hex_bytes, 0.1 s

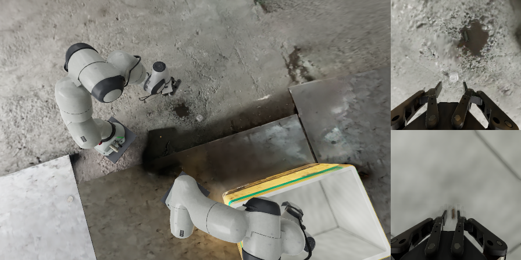R 518 1194 -391, -1 100 0, -51 0 -86, 31. L -189 1197 481, 0 100 0, -48 0 -88, 60. Camera 1274, 0 99 16, 100 0 0

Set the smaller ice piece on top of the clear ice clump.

8098036AA7F98007F7A7480480387C80080080050F
